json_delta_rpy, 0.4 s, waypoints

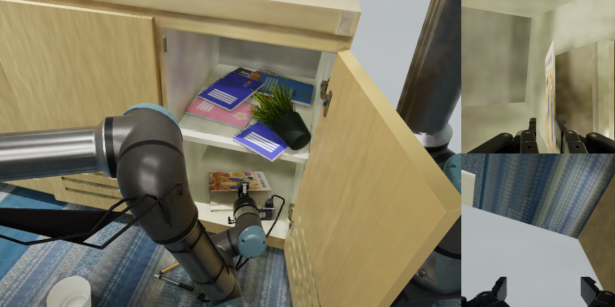R 364 -852 870, 47 -2 -88, 2 100 -1, 88. L 446 -180 206, 94 -6 -34, -33 2 -94, 26. Camera -326 -4 1006, 77 -13 -63, -11 -99 6

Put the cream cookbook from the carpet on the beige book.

{"left": {"position": {"x": 40.3, "y": 0.4, "z": 0.0}, "rotation": {"roll": 0.9, "pitch": 8.0, "yaw": 0.1}, "grip": 0.29}}
